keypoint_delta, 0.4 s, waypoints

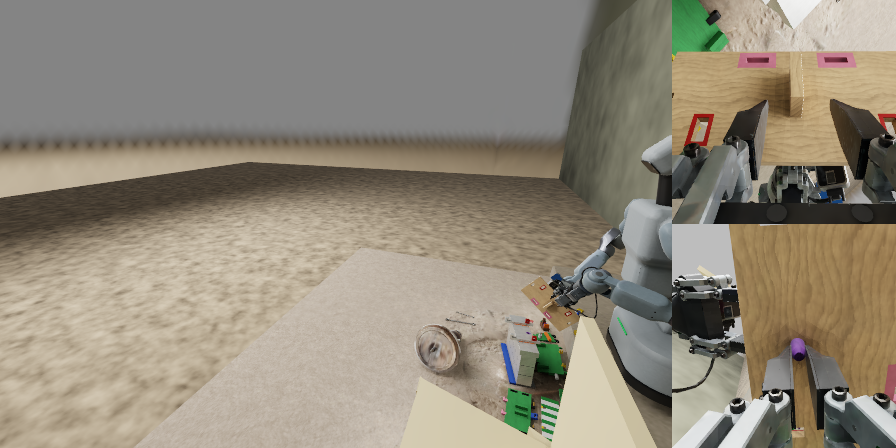R 1126 859 1556, -72 -4 -69, -43 80 41, 10. L 1086 838 1501, -2 71 70, -55 -59 59, 41. Camera 1219, 0 28 96, 100 0 0

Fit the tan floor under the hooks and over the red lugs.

R500500500496508504504492496 L499547545509507494493491509
